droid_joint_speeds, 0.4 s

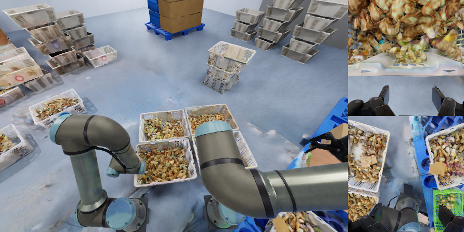R joints -1 -108 84 -56 -94 160, 111 -527 745, -6 19 -98, -94 -34 -1, 88. L joints 85 -57 148 -182 -90 -100, 334 354 163, 0 0 -100, -100 -9 0, 70. Camera -41 8 1238, 63 -1 -78, -3 -100 -1

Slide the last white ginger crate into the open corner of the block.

[0.00, 0.00, 0.00, 0.00, 0.00, 0.00, 0.00, -0.01, 0.07, -0.01, -0.06, 0.00, -0.01, 0.20]
